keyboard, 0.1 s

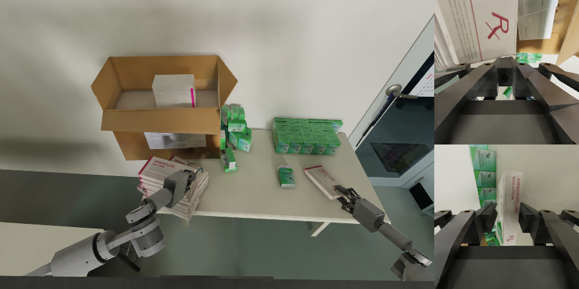R 572 869 480, -23 41 88, 9 91 -40, 34. L -95 699 454, 26 64 72, 22 -77 61, 0. Base. Camera 932, 0 75 67, 100 0 0

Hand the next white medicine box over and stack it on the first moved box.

R> a2 f6 k2 l1 z7 L> a10 r2 w5
